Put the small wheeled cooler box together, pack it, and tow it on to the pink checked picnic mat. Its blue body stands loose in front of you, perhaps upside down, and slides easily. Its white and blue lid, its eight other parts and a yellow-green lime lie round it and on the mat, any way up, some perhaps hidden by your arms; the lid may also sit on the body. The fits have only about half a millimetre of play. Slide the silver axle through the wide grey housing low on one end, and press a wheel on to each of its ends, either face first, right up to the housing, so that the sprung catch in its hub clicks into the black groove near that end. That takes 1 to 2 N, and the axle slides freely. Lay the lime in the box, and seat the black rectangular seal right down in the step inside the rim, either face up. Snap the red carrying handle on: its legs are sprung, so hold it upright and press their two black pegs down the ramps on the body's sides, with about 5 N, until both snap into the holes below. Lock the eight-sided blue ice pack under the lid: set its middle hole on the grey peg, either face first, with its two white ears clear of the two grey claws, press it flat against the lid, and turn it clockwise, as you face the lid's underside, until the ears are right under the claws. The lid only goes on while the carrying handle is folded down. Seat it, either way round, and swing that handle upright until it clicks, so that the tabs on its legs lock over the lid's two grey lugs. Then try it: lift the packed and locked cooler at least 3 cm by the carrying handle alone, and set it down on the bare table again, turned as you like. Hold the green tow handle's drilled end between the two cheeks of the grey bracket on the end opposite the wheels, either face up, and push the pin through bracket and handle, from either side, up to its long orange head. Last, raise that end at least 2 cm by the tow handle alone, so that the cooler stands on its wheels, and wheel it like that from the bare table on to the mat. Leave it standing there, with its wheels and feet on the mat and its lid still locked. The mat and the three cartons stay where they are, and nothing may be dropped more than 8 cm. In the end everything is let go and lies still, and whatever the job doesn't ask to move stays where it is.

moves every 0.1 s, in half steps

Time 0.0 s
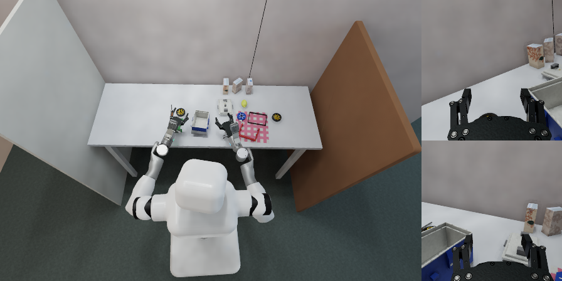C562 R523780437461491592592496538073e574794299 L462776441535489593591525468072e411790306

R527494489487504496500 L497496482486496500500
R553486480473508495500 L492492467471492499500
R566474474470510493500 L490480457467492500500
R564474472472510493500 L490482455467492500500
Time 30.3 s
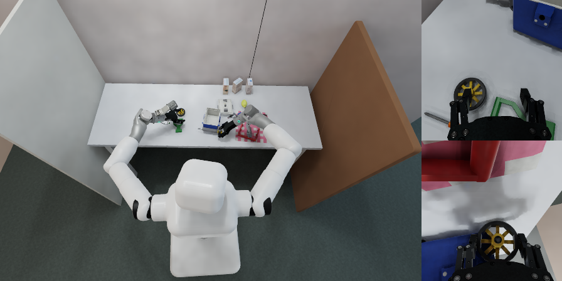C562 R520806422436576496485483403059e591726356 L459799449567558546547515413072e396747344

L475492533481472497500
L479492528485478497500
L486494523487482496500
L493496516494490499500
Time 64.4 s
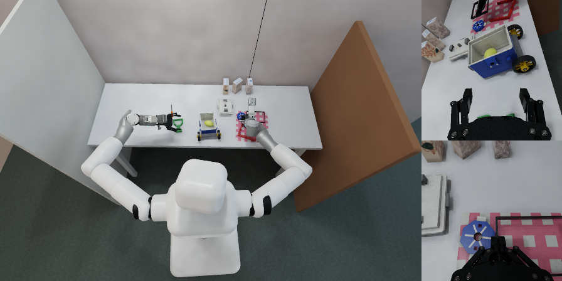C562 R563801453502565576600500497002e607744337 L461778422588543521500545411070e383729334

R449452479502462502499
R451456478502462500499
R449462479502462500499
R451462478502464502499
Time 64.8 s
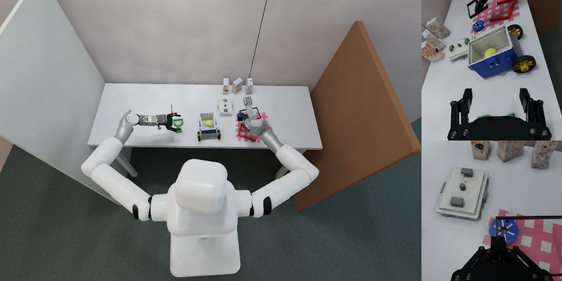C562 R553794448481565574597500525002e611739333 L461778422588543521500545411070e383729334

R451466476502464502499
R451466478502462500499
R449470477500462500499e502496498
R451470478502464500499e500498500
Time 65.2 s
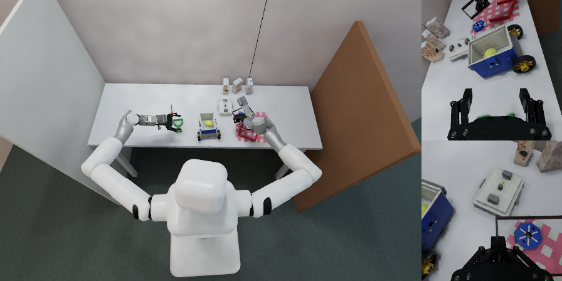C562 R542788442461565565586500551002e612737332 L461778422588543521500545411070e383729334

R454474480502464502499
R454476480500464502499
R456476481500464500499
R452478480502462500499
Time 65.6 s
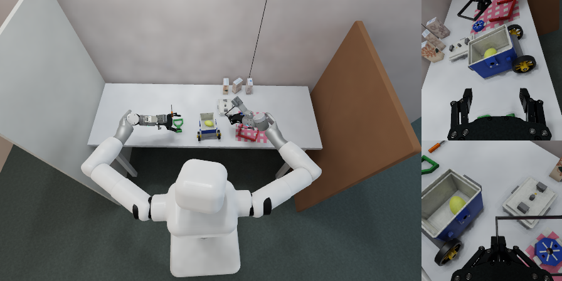C562 R532785436445565552569500573002e612735334 L461778422588543521500545411070e383729334

R452480480502462502499
R450480480502464502499
R452482480502464500499
R449482479502462500499
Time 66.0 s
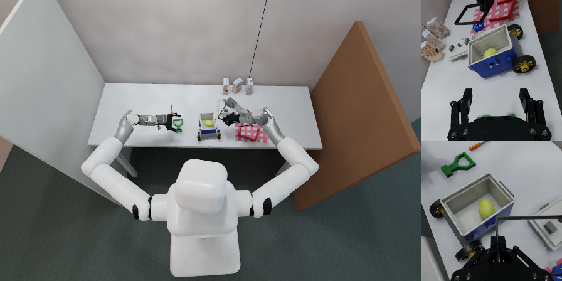C562 R522782431432565535546500589002e608734339 L461778422588543521500545411070e383729334

R450486480500462502499
R450488480500462502499
R452492480502464500499
R452492480502464500499
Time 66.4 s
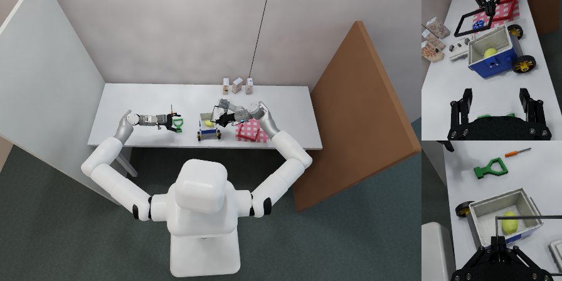C562 R514781426426565517523500597002e603733345 L461778422588543521500545411070e383729334

R454496482502464502499
R461500487502470502499e461508533
R470502489500478500499
R474506492500484502499
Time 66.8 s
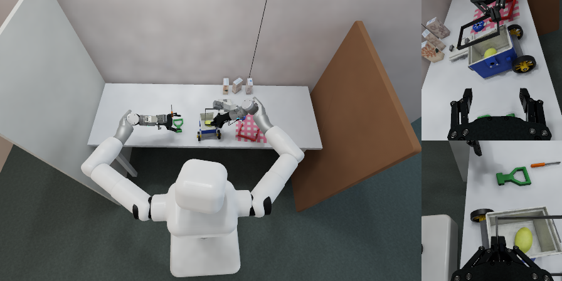C562 R506781422424565501501500600002e596733352 L461778422588543521500545411070e383729334

R483510495502488502499
R489512494500490500499
R489512494500492500499
R487510496500492500499
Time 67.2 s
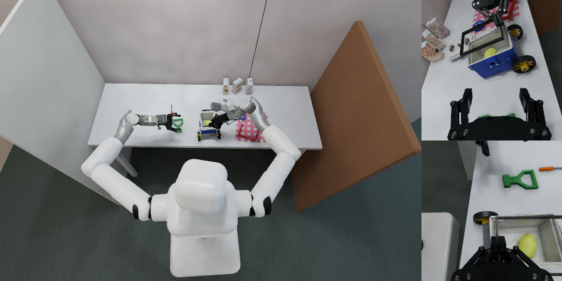C562 R503784421424565495493500600002e592734354 L461778422588543521500545411070e383729334

R489510496500492500499
R489510496500492502499
R493508497
R496504499e497488505
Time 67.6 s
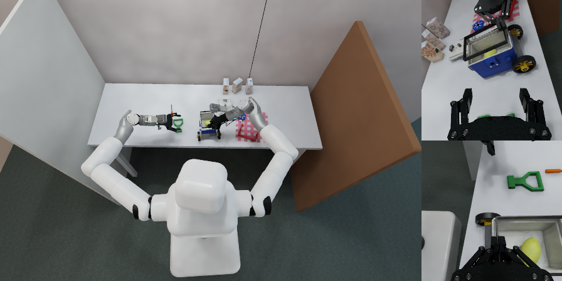C562 R501786420424564492490500599002e590735355 L461778422588543521500545411070e383729334

Re498486502
hold
R498496502
R498496502
hold
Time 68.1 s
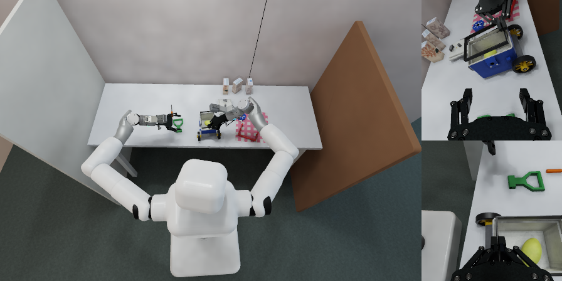C562 R501786420424564492489500599002e590733356 L461778422588543521500545411070e383729334

hold
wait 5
R502504498494502489498
R503506493486502478498
R501504494489500486498
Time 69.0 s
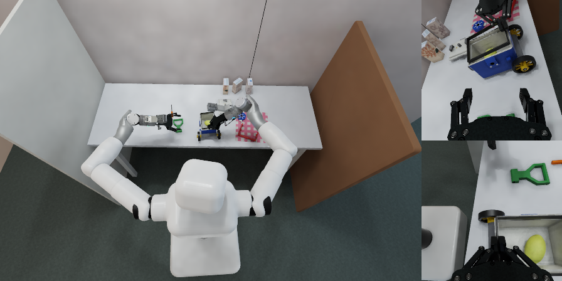C562 R501786419429570489490506599003e588731357 L461778422588543521500545411070e383729334

R500508500
R502510502
R498508500
R496506503e495486505
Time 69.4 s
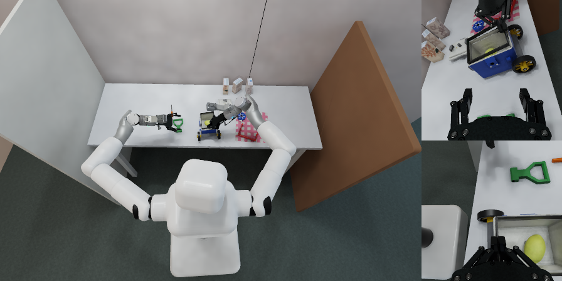C562 R501787419429570488491507599003e587731358 L461778422588543521500545411070e383729334

R494506503e491484506
R499506504502500500498
R500506502505500503498
R502506498505500505498
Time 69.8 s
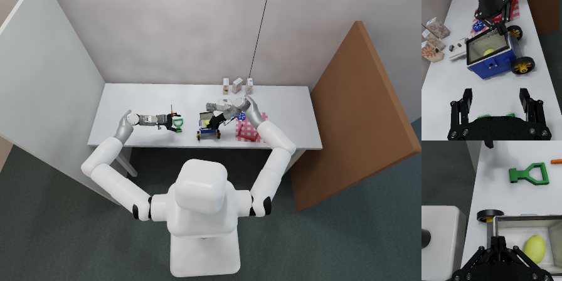C562 R500788420429569490490505599002e587730358 L461778422588543521500545411070e383729334

R502508498505500507498
R501508496506500509498
R501508496506500511498
R501506496503500508498
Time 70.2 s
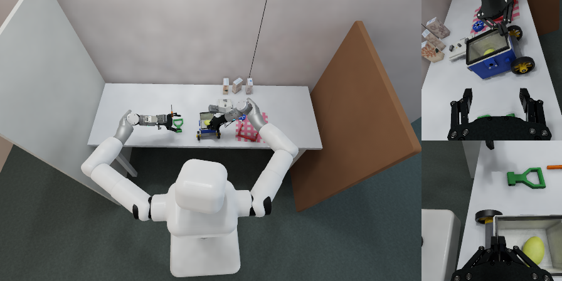C562 R501789420425565493490500600002e589732356 L461778422588543521500545411070e383729334

R501504496
R502504498498500500514
R502502498498500500508
R502502498500500500506
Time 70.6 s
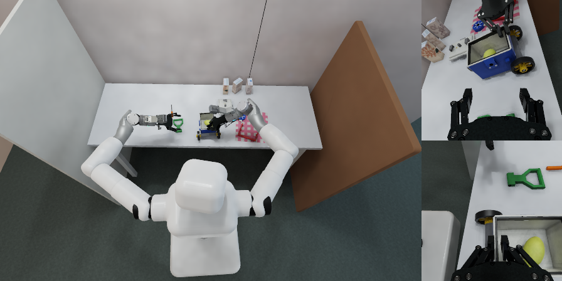C562 R501789420424564493490500600011e590732356 L461778422588543521500545411070e383729334

R499504496
hold
hold
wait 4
R520472500499502494500
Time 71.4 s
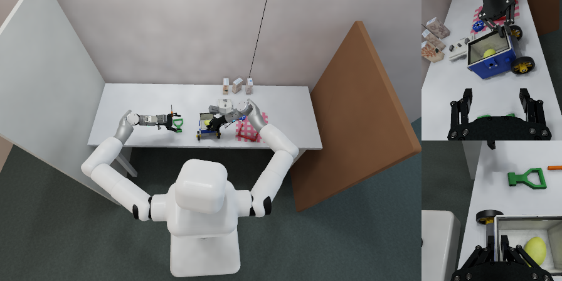C562 R501789419425565492490500600010e591732356 L461778422588543521500545411070e383729334

R541444501498506490500
R558460504499510482500
R567498498497512474500
R550512495498508480500
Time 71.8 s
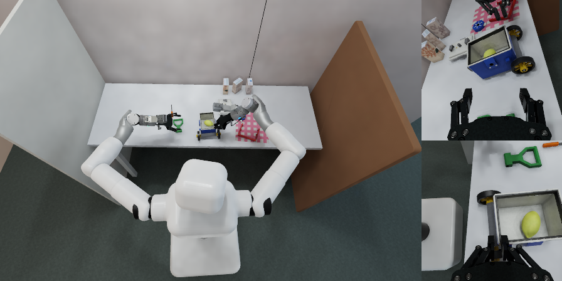C562 R513785419434575496498503600010e595726352 L461778422588543521500545411070e383729334

R550512495498510480522
R562516495497512474522
R550510497498510480514
R548510497496510480500
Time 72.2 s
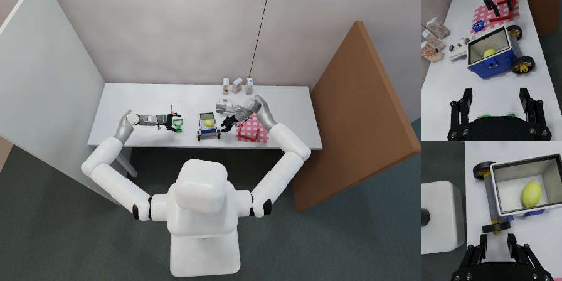C562 R523788419446584499506505600031e599722350 L461778422588543521500545411070e383729334

R562516497495512472500
R552512497498510478500
R550510497498510480500
R562516497497512474500
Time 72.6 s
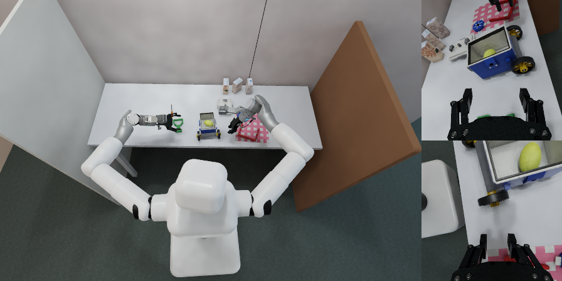C562 R535792418462592501516505599031e600719348 L461778422588543521500545411070e383729334

R550512497496510480500e501474496
R550510495496510480500e499474496
R564516497497512472500
R548512497498510478500
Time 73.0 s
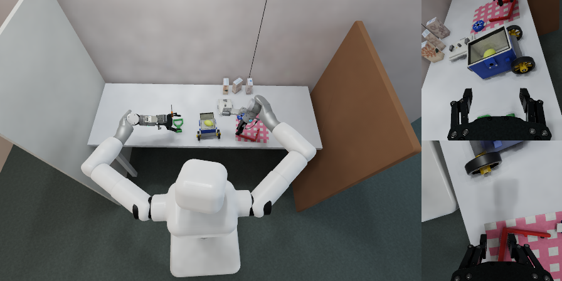C562 R547795417477597502525504597031e600715347 L461778422588543521500545411070e383729334

R546510496498510480500
R550512495498510480500
R546512496497508482500
R530506499498506488500e492482503
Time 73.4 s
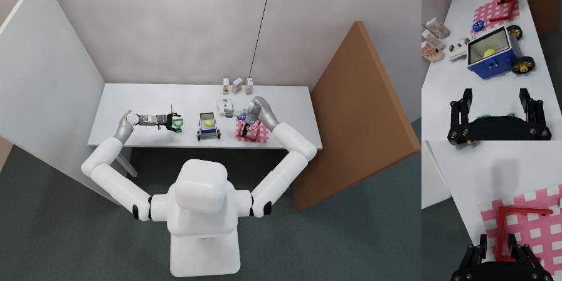C562 R556798416490599501531502595031e600714347 L461778422588543521500545411070e383729334

R520508500498504490500e491482504
R523512502500504490500
R520514500501504492500
R516512501499504494500
